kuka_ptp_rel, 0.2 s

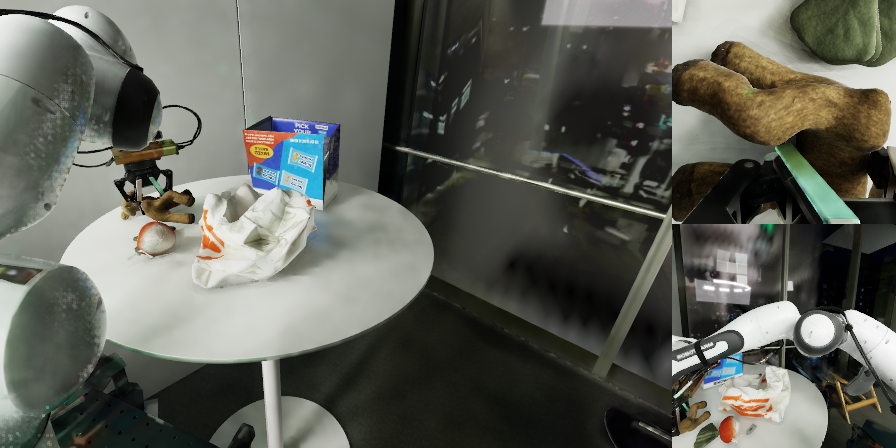R joints 27 56 23 -60 -27 106 -9, 589 462 41, -1 -14 -99, -86 51 -7, 50. Camera -52 -331 460, 83 34 -44, 39 -92 4

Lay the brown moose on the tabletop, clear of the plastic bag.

PTP_REL {A1 -0.01, A2 -0.12, A3 -0.04, A4 -0.18, A5 0.03, A6 0.07, A7 -0.09}
GRIP(13.6)
